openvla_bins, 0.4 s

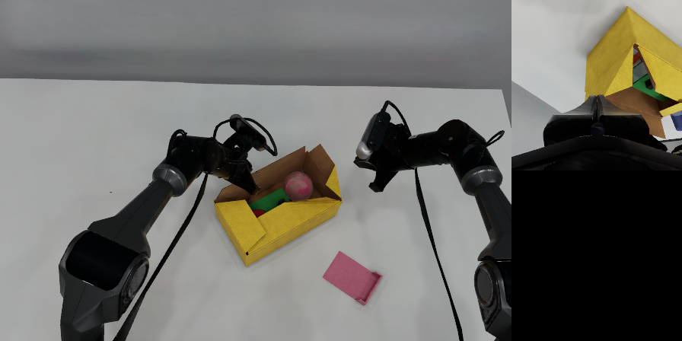R 212 -18 958, -52 11 85, -44 82 -37, 0. L -21 -2 1006, 35 12 93, -64 -69 33, 0. Camera 1065, 1 -41 -91

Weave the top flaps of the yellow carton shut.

128 128 128 128 128 128 0 138 149 128 128 128 129 0
